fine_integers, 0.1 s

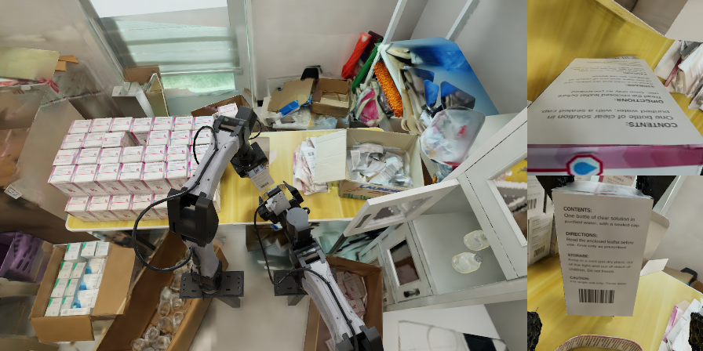R 256 -58 170, 91 36 -19, 41 -86 31, 93. L 328 -3 194, 5 -27 -96, 44 -86 26, 55. Camera -135 -36 960, 50 1 -87, -2 -100 -2
25632,-5790,17023,-22520,-8287,-19710,9337,32801,-327,19358,27878,6569,-257,5465

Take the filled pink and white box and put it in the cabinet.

25621,-5882,17242,-22461,-8258,-19811,9400,32911,-1064,19939,27508,6565,-98,1334
